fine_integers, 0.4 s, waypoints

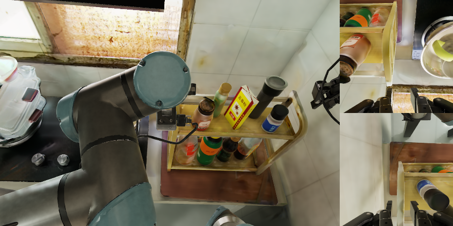R 373 -406 479, 13 -3 -99, 0 100 -3, 33. L 397 16 470, 62 -5 -78, 0 100 -6, 33. Camera 12 36 919, 57 -5 -82, 2 -100 7
37280,-40646,47855,19,30086,-423,3272,39721,1620,47035,-225,24739,-777,3296

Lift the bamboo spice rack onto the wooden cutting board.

37254,-40629,48144,18,30053,-458,3268,39713,1763,47130,-237,24743,-779,3298
